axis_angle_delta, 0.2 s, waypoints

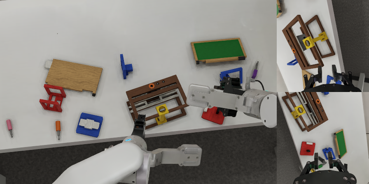R 522 -144 203, 51 24 -83, 86 -19 47, 22. L 481 47 109, 52 -18 -83, -82 17 -55, 23. Camera 193 89 1060, 38 -5 -92, -12 -99 0

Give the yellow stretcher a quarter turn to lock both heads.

right position: -0.7 0.2 -1.2; rotation: 0.63 -0.02 -0.78 9.6; gripper: 2.2
left position: 0.8 0.1 0.6; rotation: 0.65 0.09 -0.75 9.3; gripper: 2.2
